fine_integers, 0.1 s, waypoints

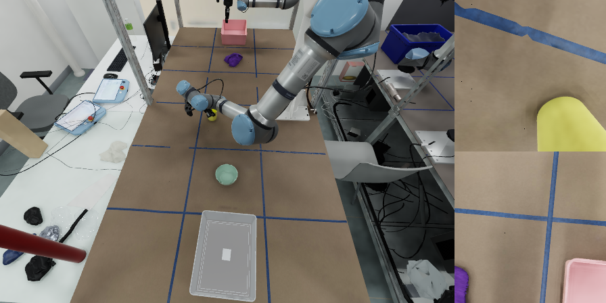R 463 -803 230, 10 6 -99, 8 -100 -5, 35. L 508 170 70, -44 -25 -86, 33 -94 11, 7. Camera 375 1119 1004, 3 -58 -82, -100 -4 0
46344,-80278,23006,-30825,-1246,-1578,3451,50823,17026,7016,28250,4457,-7305,689

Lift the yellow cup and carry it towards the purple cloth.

46345,-80277,23008,-30825,-1246,-1579,3525,50729,17080,8761,28297,4458,-7173,0
